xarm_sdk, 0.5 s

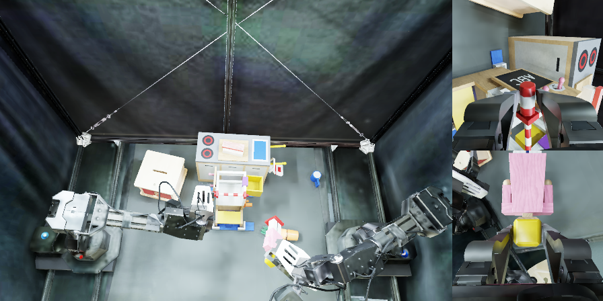R -88 -124 346, 18 52 -84, -49 -69 -53, 32. L 134 58 201, 70 -1 -72, 72 -3 70, 17. Camera -214 14 1245, 44 -1 -90, 2 -100 2
right.set_servo_cartesian([-87.9, -123.7, 346.5, -147.6, 7.4, -30.6])
right.set_gripper_position(418)
left.set_servo_cartesian([134.0, 58.0, 201.3, 135.8, -0.5, 88.4])
left.set_gripper_position(227)

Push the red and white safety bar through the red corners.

right.set_servo_cartesian([-87.9, -123.7, 346.7, -147.6, 7.4, -30.6])
right.set_gripper_position(0)
left.set_servo_cartesian([136.2, 56.6, 204.7, 135.3, -0.2, 88.6])
left.set_gripper_position(443)
